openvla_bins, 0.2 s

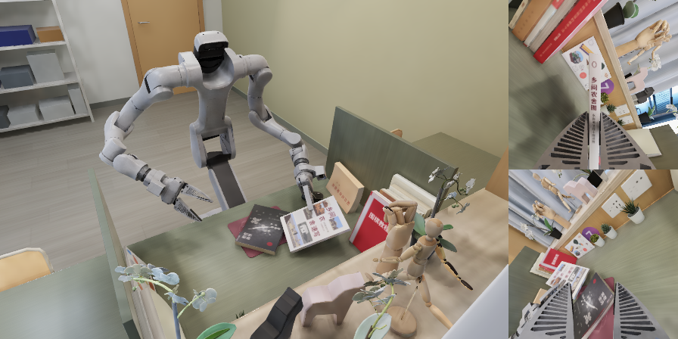R -185 148 1122, 86 51 -3, -50 86 7, 73. L 234 162 1252, 4 72 -70, -39 -63 -67, 18. Base. Camera 948, 0 -83 -56

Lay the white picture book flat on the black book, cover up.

128 128 128 128 128 128 159 125 128 126 128 129 135 0 128 128 128
